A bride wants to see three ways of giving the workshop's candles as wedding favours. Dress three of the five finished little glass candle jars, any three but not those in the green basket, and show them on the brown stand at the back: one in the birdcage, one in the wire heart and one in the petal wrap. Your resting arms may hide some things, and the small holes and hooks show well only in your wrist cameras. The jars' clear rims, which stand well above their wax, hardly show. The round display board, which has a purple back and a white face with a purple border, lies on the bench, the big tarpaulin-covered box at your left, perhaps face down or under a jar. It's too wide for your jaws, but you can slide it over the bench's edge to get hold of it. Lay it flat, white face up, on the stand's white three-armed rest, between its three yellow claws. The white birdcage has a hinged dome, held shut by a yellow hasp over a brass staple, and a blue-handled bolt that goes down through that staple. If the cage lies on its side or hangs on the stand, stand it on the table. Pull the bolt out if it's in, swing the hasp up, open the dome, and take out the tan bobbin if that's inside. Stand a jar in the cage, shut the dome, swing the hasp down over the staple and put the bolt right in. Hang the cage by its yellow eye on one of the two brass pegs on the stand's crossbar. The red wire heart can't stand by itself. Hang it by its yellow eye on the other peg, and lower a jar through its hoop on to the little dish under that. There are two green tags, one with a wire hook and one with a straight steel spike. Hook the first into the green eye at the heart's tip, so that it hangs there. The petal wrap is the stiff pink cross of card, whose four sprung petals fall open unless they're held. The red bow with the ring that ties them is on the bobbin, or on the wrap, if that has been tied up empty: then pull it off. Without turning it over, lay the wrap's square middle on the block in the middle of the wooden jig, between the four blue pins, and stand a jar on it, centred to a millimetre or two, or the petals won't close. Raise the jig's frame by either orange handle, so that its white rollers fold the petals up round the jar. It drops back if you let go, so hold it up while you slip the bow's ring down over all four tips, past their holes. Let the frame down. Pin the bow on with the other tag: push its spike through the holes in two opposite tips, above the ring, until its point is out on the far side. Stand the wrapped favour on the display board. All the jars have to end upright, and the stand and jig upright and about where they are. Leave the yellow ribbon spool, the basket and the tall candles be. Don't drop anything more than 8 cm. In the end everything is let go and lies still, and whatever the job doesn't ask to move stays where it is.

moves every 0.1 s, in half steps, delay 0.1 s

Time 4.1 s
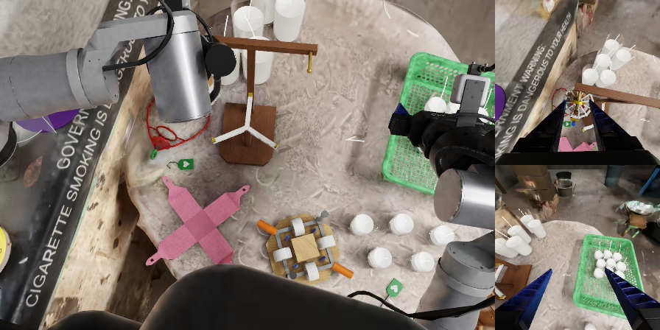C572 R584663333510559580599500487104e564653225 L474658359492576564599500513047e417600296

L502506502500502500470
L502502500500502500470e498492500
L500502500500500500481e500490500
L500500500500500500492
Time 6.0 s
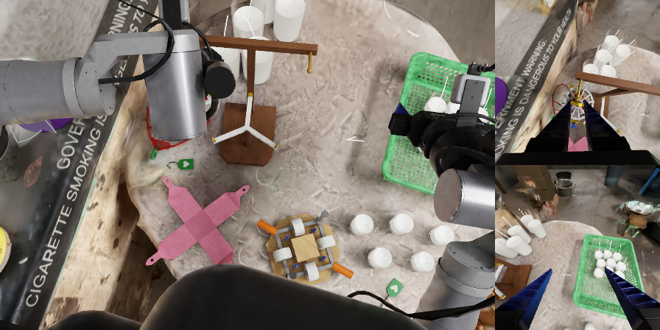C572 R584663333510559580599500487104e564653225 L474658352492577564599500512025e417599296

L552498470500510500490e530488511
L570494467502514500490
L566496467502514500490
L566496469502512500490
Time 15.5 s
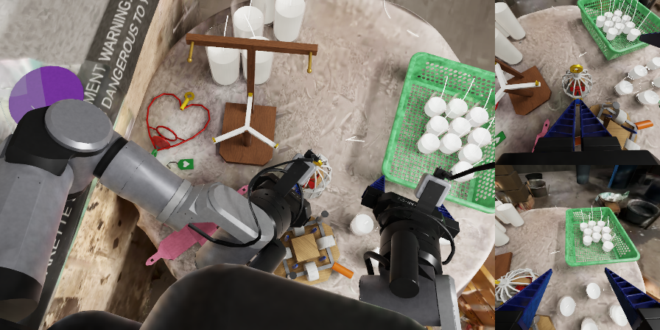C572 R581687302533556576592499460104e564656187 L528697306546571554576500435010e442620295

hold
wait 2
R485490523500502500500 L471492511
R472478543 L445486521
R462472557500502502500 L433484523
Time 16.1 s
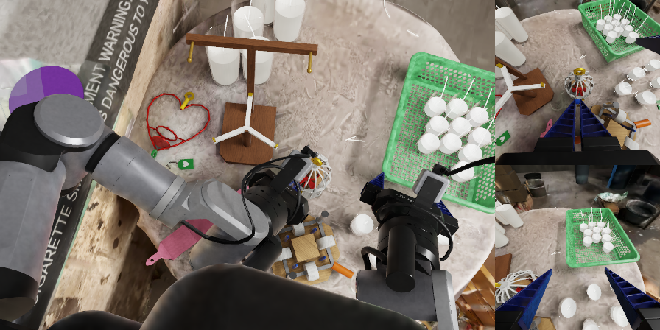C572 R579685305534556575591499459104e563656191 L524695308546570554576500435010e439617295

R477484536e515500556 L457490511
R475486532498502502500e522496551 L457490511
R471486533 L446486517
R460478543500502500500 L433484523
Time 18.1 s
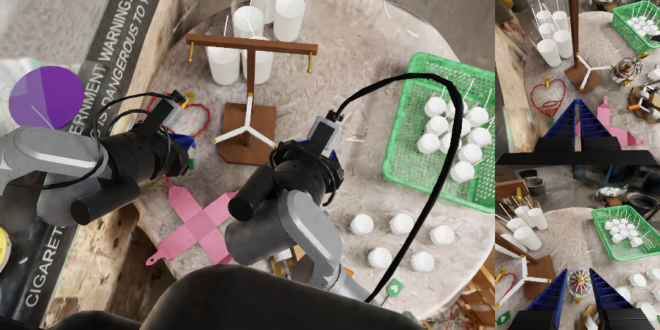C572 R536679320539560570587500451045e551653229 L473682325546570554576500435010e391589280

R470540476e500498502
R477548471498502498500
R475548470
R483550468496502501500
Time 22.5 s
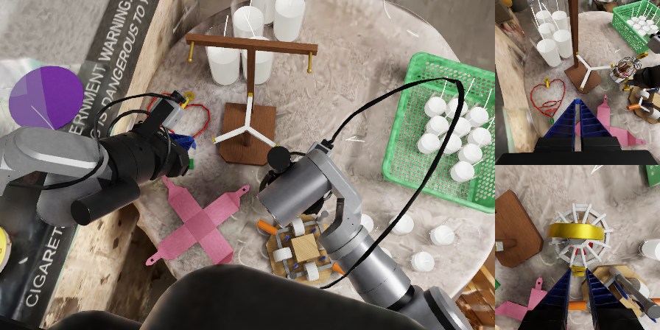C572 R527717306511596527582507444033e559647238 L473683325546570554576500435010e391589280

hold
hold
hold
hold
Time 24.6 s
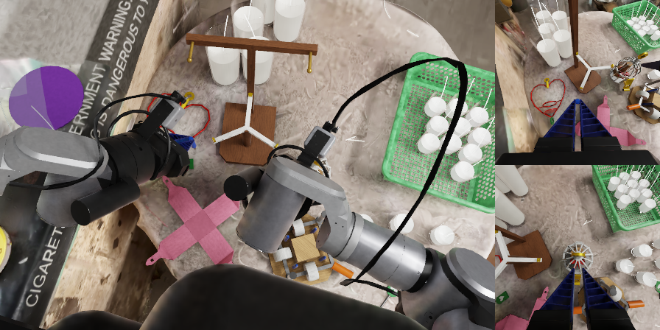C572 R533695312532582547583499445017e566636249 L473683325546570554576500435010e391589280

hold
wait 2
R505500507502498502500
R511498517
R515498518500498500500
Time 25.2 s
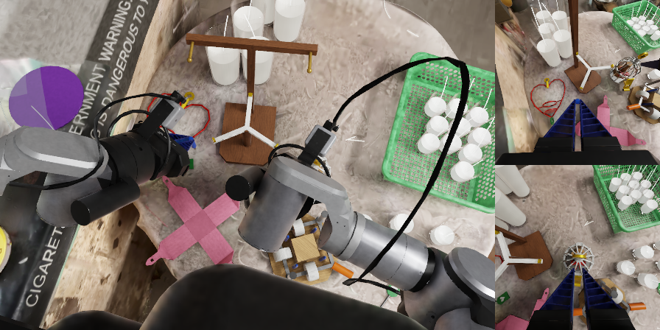C572 R533695313531582548584500446017e567635250 L473683325546570554576500435010e391589280

R513498520
R516492522e511476517
R515486520496504503500e511470520
R518482522496506501500
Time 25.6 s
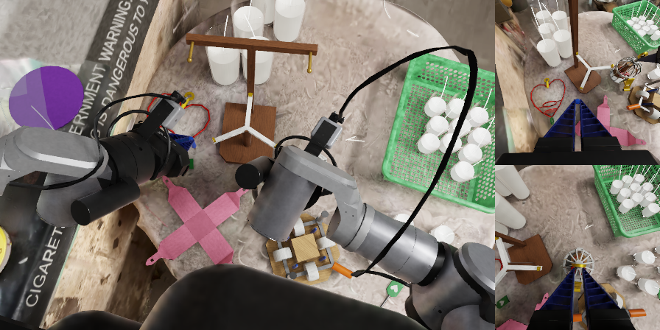C572 R536694316530583547584500446017e569633251 L473683325546570554576500435010e391589280

R518482522498506500500
R518486522498506502500
R520490523496506503500
R522490525496506503500e506474515
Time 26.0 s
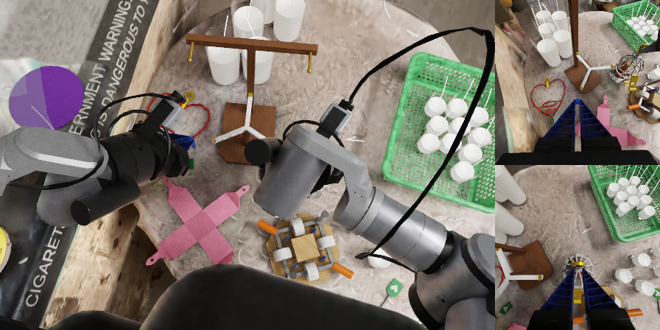C572 R539692320531584544582500443017e569629254 L473683325546570554576500435010e391589280

R520488523498506502500e507472517
R528490534498508502500
R535496541495510505500
R540502546495508505500
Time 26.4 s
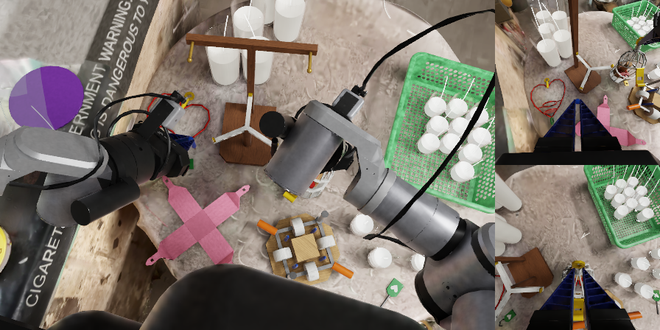C572 R544690326531586540579500439017e570624257 L473683325546570554576500435010e391589280

R538508547495504505500
R535516543493502505500
R535522541493502505500
R534530537495502505500
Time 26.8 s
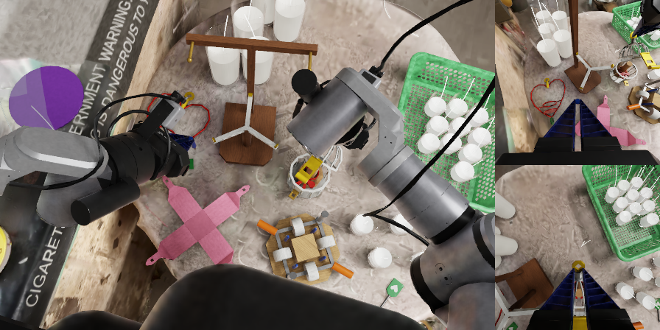C572 R551693335529589535578500437017e567621260 L473683325546570554576500435010e391589280

R532534535495502505500
R527540530493502505500
R525544528493502505500
R518502513
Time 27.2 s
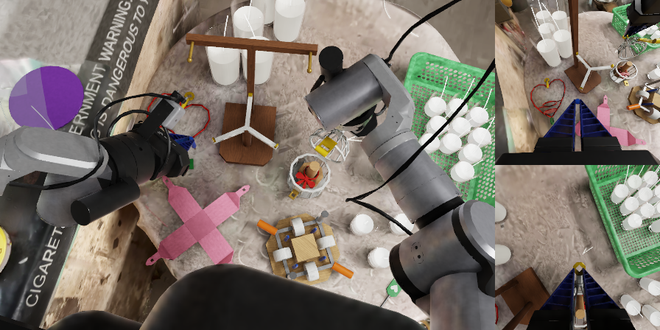C572 R556700343525591532578500438017e561619263 L473683325546570554576500435010e391589280

R510456500
R501436504
R492438503
R496462503
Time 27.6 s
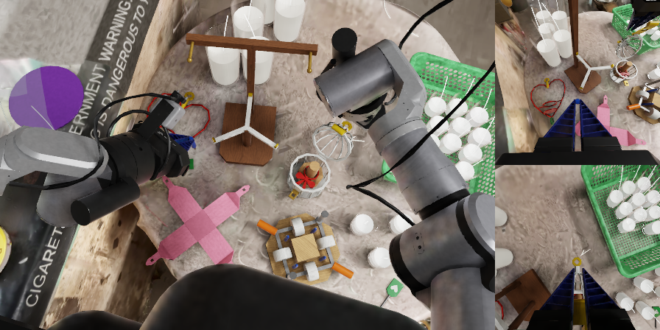C572 R559693343525592530577499437017e560615264 L473683325546570554576500435010e391589280

R496486503
hold
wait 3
R488458486506494497500
R479414471511488494500
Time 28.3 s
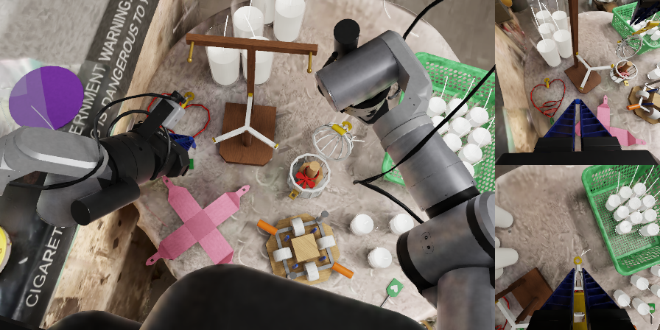C572 R558688343525592531578500437017e564614264 L473683325546570554576500435010e391589280

R467402461515482492500
R459410456515482492500
R458442450513484494533
R457468446511486494533
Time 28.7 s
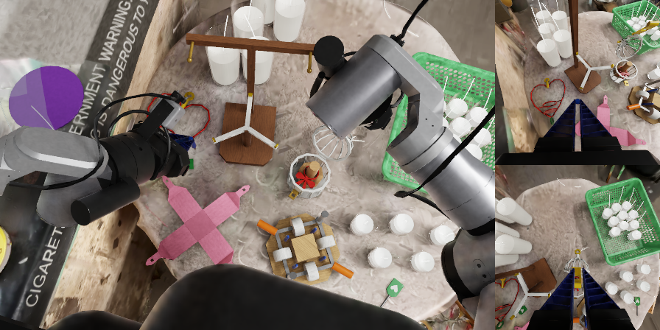C572 R552670335527587542583501444022e575613260 L473683325546570554576500435010e391589280

R466486453507490495521
R467506457507488495505
R468526450509488494500e518502487
R474526462506492497500e515490496
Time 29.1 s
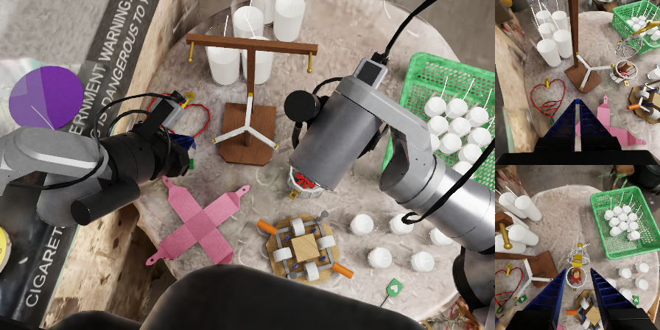C572 R545668325526583550587502451049e579615257 L473683325546570554576500435010e391589280

R482534475505490495500
R482550478509490494500
R479568467507488495500
R479572471505488495500
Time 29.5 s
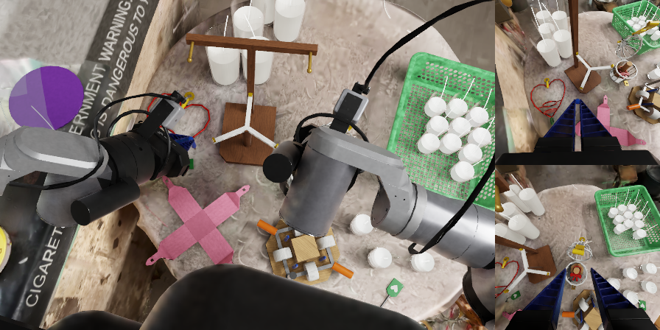C572 R541677320526579556590502456049e581617255 L473683325546570554576500435010e391589280

R484574476505490495500
R489572480505492495500e496528486
R494554485503494495500e496518490
R496544488503494495500
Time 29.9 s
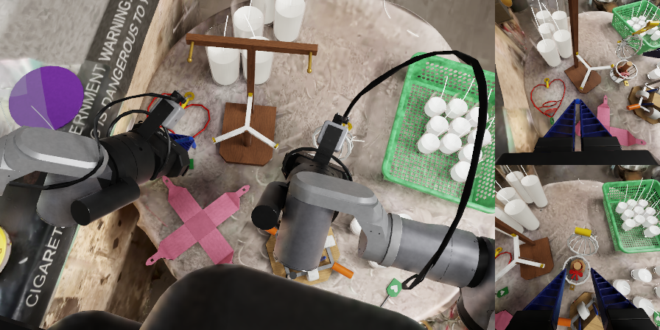C572 R538690316524575562593501462049e580624251 L473683325546570554576500435010e391589280

R494540491506494497500
R494540487
R496532490502496498500
R497526494
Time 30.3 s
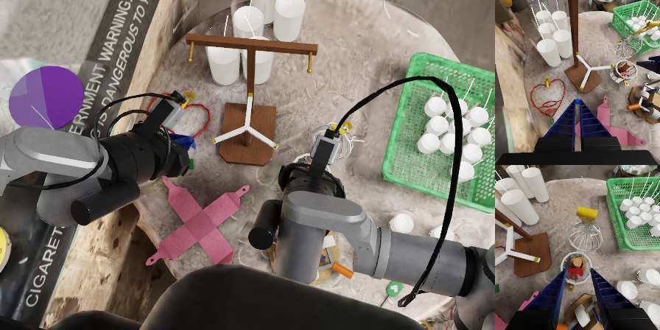C572 R537697314524572565594500466049e579627250 L473683325546570554576500435010e391589280

R499522494
R497518494502498500500
R497516496
R499518494500498498500
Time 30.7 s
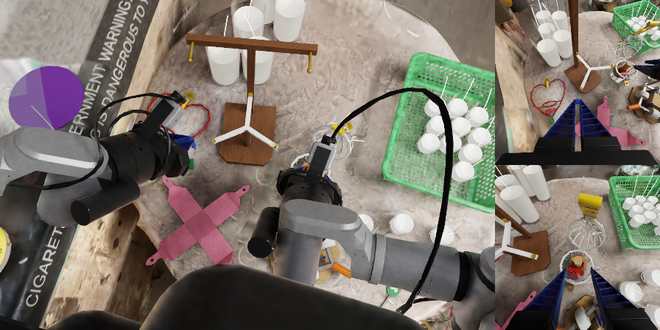C572 R536700314523571566594500467049e579629249 L473683325546570554576500435010e391589280

R497516496
R499512496502498500500
R500506498
R502504498
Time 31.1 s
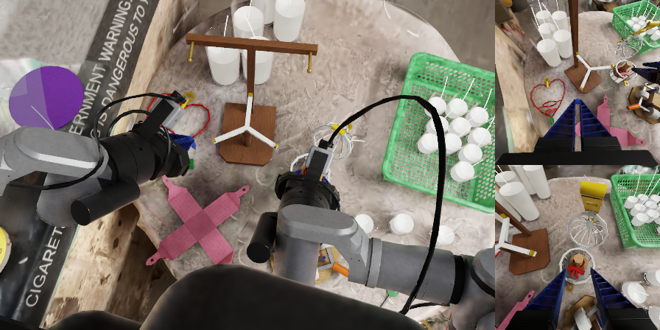C572 R536703313523571567595500468049e578630248 L473683325546570554576500435010e391589280

hold
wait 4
R504516514
R511532529
R516540536
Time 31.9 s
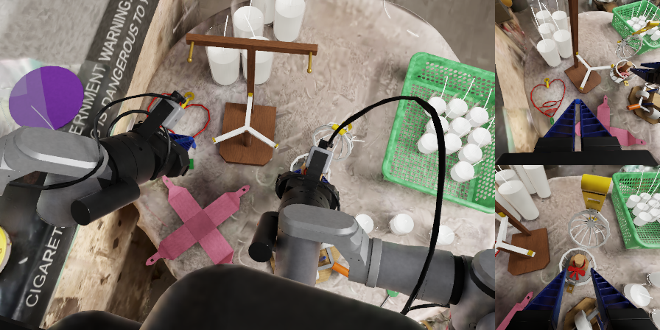C572 R536705315522571567595501468049e578631248 L473683325546570554576500435010e391589280

R518540538
R512524522500500498462
R507508507500500498462
R500500500500500500474
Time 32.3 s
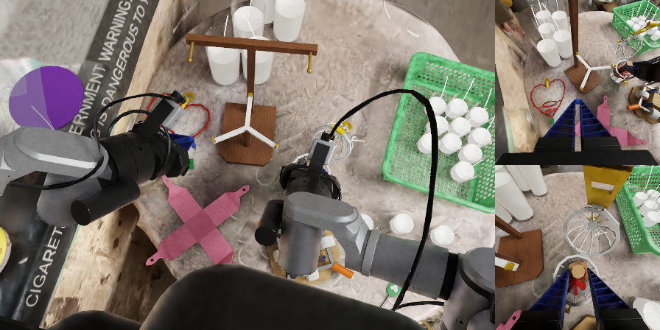C572 R539711321523571567595500468030e576632248 L473683325546570554576500435010e391589280

R500500500500500500488
R500500500500500500488
R500500500500500500488
R500464500
R500428500
R497404509
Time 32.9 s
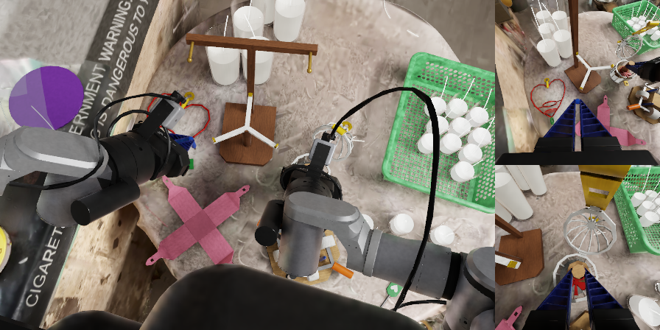C572 R539707320523571566595499468023e577630249 L473683325546570554576500435010e391589280

R495406507e517474507
R502410502e521478503
R510414496
R534442485
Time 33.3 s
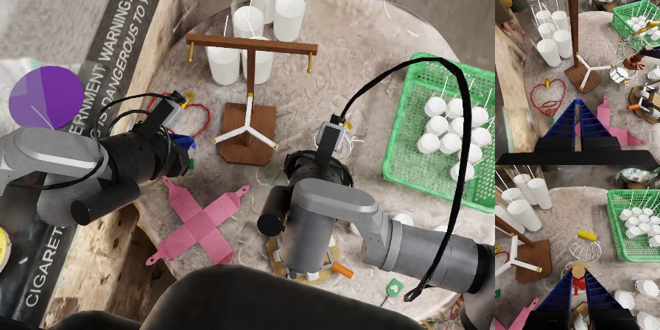C572 R540690320523571566595500468023e582624249 L473683325546570554576500435010e391589280

R551468476
R563488466
R535492480
R533508481
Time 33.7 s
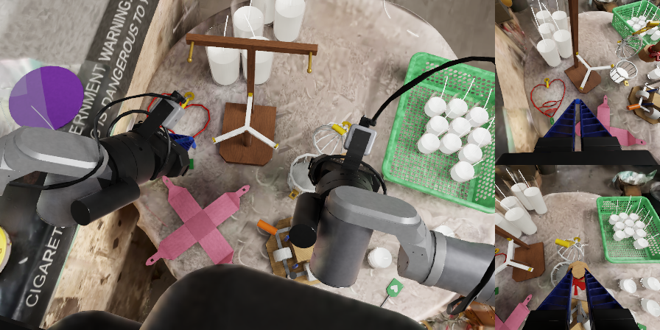C572 R550684315523571567595500468023e592619244 L473683325546570554576500435010e391589280

R545522475
R547522474
R526538484e511520468
R515558490e500534472
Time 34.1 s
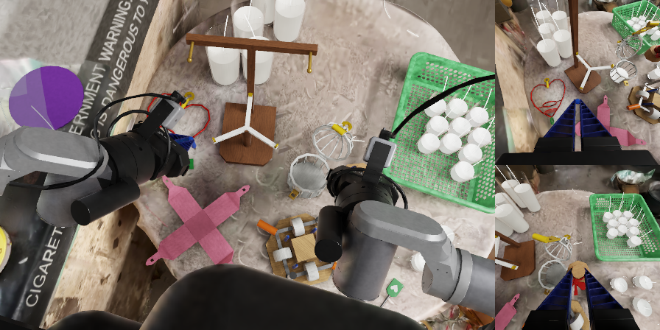C572 R557687311522570567595500468023e597619238 L473683325546570554576500435010e391589280

R516560487
R509556494
R502554500
R502552498
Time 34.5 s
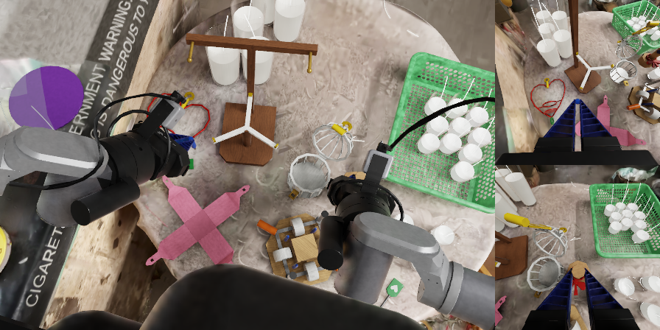C572 R559699310522570568595500469023e597624234 L473683325546570554576500435010e391589280

R502542498
R504532499
R502520500
R502516500
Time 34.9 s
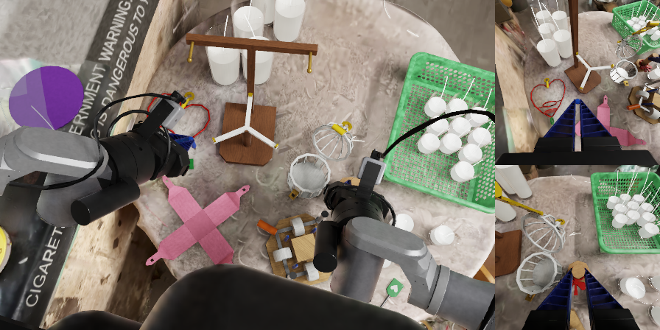C572 R560706310522571567595500468023e595628233 L473683325546570554576500435010e391589280

R500516500
R500518500
R500516500e493514493
R500514500
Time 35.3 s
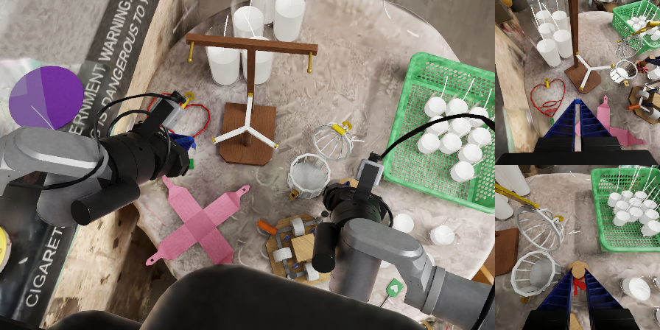C572 R559710310522571567595500468023e594629232 L473683325546570554576500435010e391589280

R502512500
R502510502
R502506502
hold
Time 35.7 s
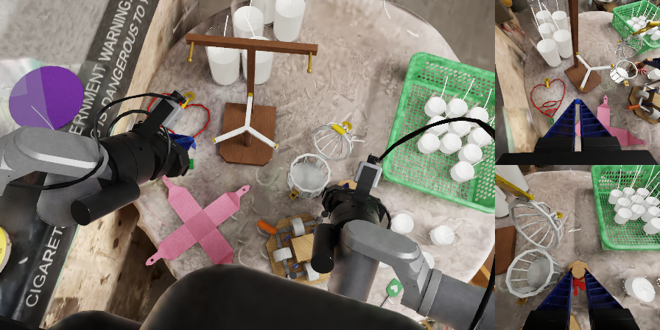C572 R560712310522571567595500468023e593631231 L473683325546570554576500435010e391589280

hold
hold
R500500500500500500522
R500500500500500500522
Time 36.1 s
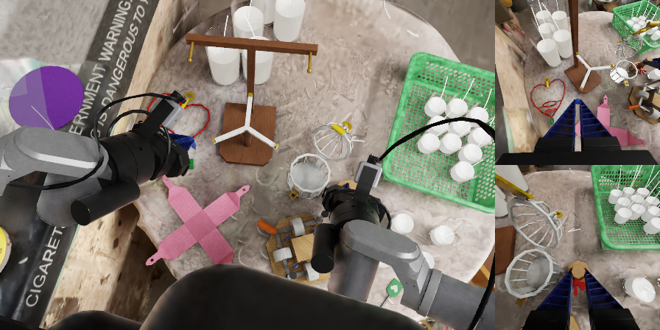C572 R560712310522571567595500468026e593631231 L473683325546570554576500435010e391589280

R500500500500500500516
hold
hold
hold
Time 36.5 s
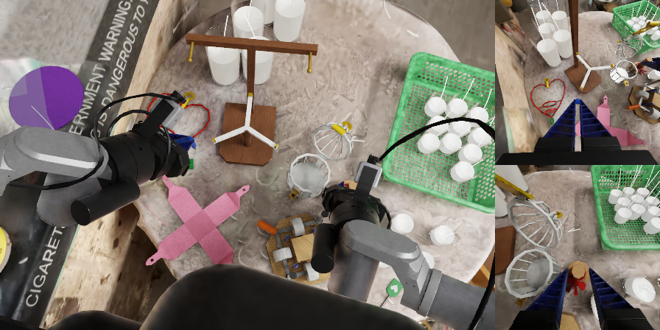C572 R560712310522571567595500468043e593631231 L473683325546570554576500435010e391589280

hold
R489468469
R478436441
R488420435492494503500
R505416443486490504500
R524442450488492504531
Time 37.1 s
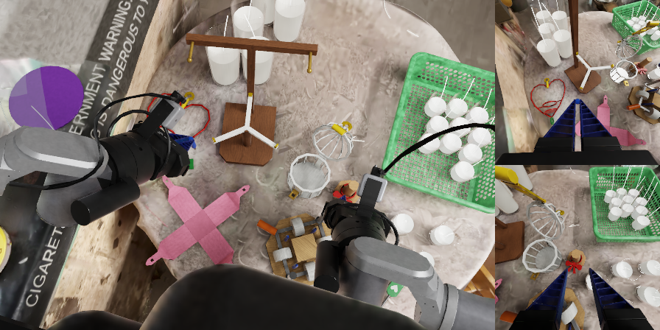C572 R559701298521574564595499470043e599626228 L473683325546570554576500435010e391589280

R520480446490492504531e537468454
R518502449490494504519e527482453
R509516464492496503500
R507526479494496501500
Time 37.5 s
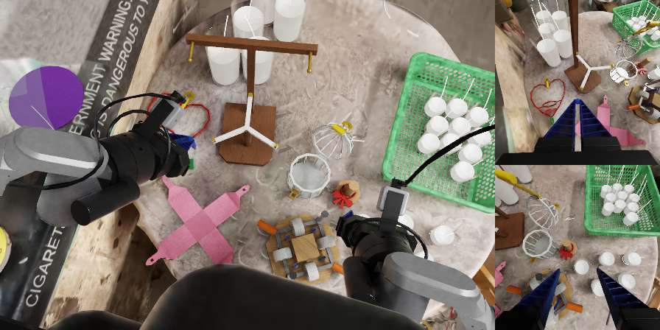C572 R563697289516579560597500475073e606619221 L473683325546570554576500435010e391589280

R508530485496496501500
R510524486496498501500
R508518489
R507516491498498500500
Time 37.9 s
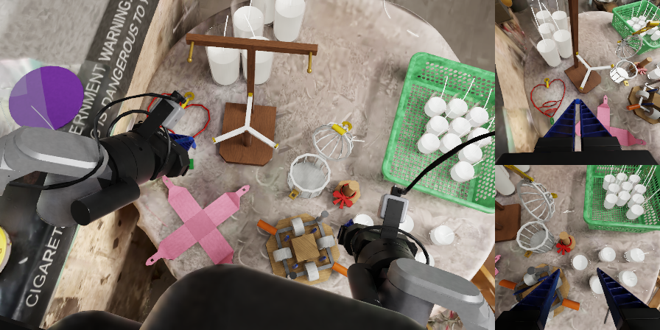C572 R563701286514580558597500477073e607618218 L473683325546570554576500435010e391589280

R507514491498498498500
R507514491496498499500
R503512493
R505512493
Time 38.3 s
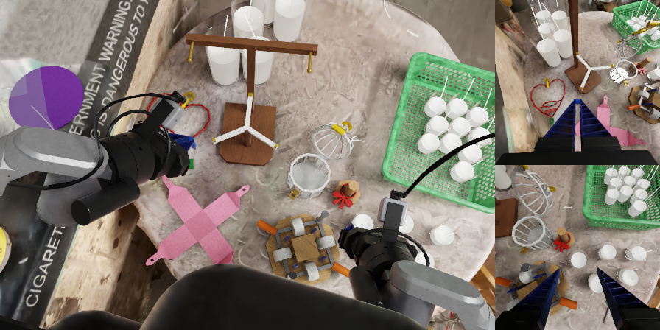C572 R564704284513581556598500478073e607619217 L473683325546570554576500435010e391589280

R503508493
R503504495
hold
hold
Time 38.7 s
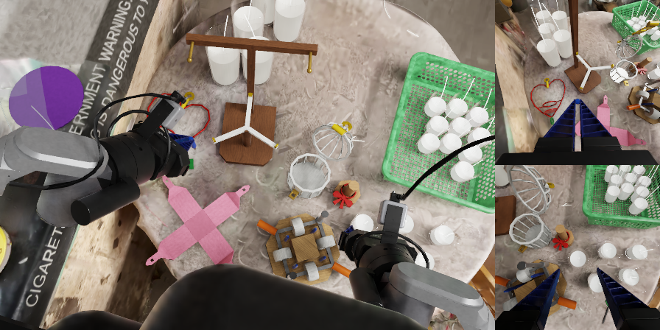C572 R564705283513582556598500478073e607619217 L473683325546570554576500435010e391589280

hold
R504522514
R506542527
R507550531
R509546531
R505528521
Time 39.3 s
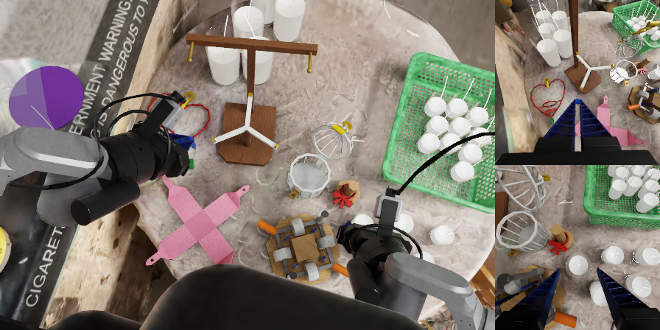C572 R565713288513582556598500478073e605622219 L473683325546570554576500435010e391589280

R504508510500500500466
R501500504500498500466
R500498502500498500478
R502498502500500500491
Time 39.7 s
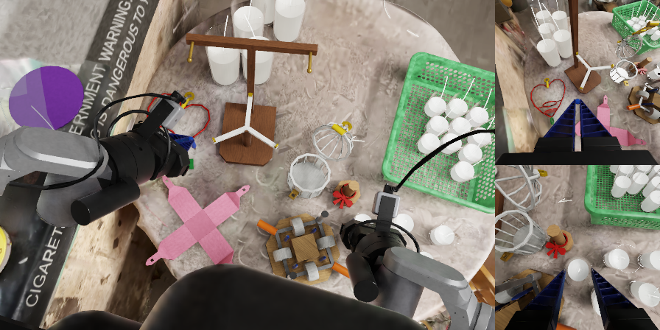C572 R566716290512582556598500478050e604624220 L473683325546570554576500435010e391589280

R500498502500500500491
R500498502500500500491
R500458502
R500418502
